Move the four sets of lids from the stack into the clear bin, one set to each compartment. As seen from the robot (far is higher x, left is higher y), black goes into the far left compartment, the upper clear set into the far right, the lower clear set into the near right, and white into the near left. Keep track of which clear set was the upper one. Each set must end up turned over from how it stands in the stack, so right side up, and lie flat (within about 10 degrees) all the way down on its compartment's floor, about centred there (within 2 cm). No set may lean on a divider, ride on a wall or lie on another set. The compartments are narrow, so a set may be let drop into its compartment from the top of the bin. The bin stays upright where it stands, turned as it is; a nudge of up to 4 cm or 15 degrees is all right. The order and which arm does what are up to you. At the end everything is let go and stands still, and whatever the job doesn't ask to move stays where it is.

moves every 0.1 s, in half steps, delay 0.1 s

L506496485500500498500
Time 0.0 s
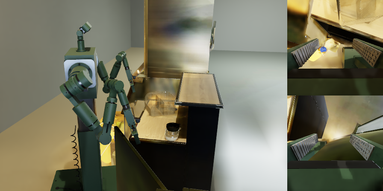C520 R491688568528596502513498401086e445674556 L479688790525597505512502401087e425671786

L512494467499498494500
L524488439495496489500
L533482414496496485500
L540478396492496481500
L543478385490494481500
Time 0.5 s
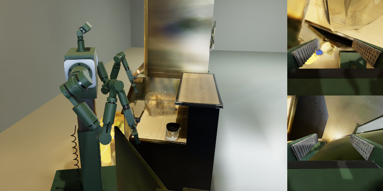C520 R491688568528596502513498401086e445674556 L486685774535594503516497401087e426672778

L546484381483488478500
L550490379477484473500
L550502377466474469500
L552510376452468468500
L550516377443472472500e365538434
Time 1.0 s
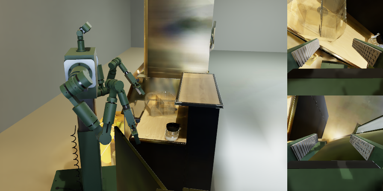C520 R491688568528596502513498401086e445674556 L503681736563576488531460414087e412678760

L548518377439474474500e355524435
L548520379430478481500
L546522379425484486500
L550520381422488494500
L550522379419494500500
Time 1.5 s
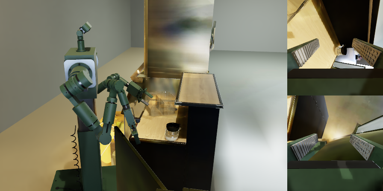C520 R491688568528596502513498401086e445674556 L517683705580546461531413461087e385682748

L549524389416496509500
L546530397413498519500
L546532409415498531500
L541538419418500542500
L540538426421500548500
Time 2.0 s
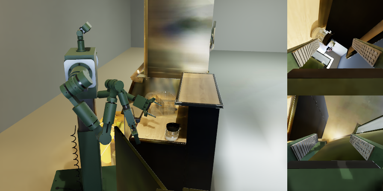C520 R491688568528596502513498401086e445674556 L532692673576515437552427545087e392680746

L535544432424502555500
L532540442433502552500
L531536450442502547500e578480506
L522524467461502533500e553478483
L515510478475502521500
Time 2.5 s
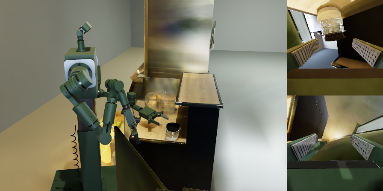C520 R491688568528596502513498401086e445674556 L539702658569508428572493569087e410678749

L507506489487502510500
L504500499
hold
hold
hold
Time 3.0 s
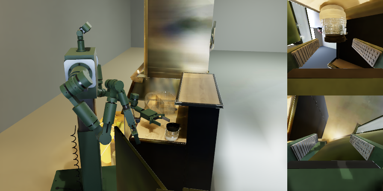C520 R491688568528596502513498401086e445674556 L540703656568507427573500568087e415675747

L512502487500502500500
L521502475500506500500
L528498467500506500500
L535498464500506500500
L528496471
L521492480
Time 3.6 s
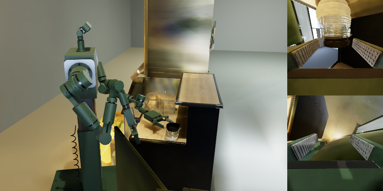C520 R491688568528596502513498401086e445674556 L547704648564507424576500564087e427667742

L509498491500500500492
L502498498500500500492
L500500500500500500484
L500500500500500500489
L500500500500500500490
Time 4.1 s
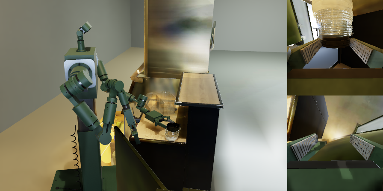C520 R491688568528596502513498401086e445674556 L548703647564507424576500564077e430664741

L500500500500500500492
L500500500500500500492
hold
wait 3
L500484500
L500468500
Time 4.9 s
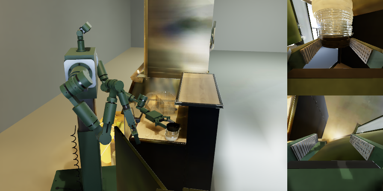C520 R491688568528596502513498401086e445674556 L549702647564507424576500565077e429666743

L493456507507500493490
L490446517512502485490
L475442539529506465490
L468436560543508449490e471538599
L463436570548508444490e467530586
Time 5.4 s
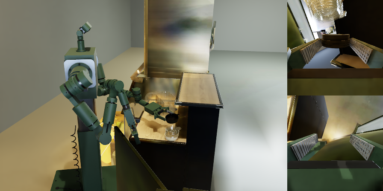C520 R491688568528596502513498401086e445674556 L544686656564507423574468559077e421674757

L464436578552506442490
L472444593552500442490
L480452606550498440490
L487470615552492444490
L496482625551484446490e442510557
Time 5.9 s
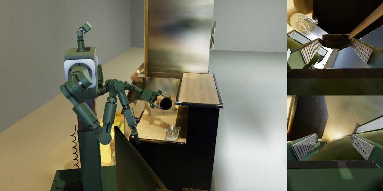C520 R491688568528596502513498401086e445674556 L538671683569508428537411526078e411679778

L500490629549482450490
L503496631550480454490
L503498631554480457490e441502535
L503496631556478459490
L503496631555478463490
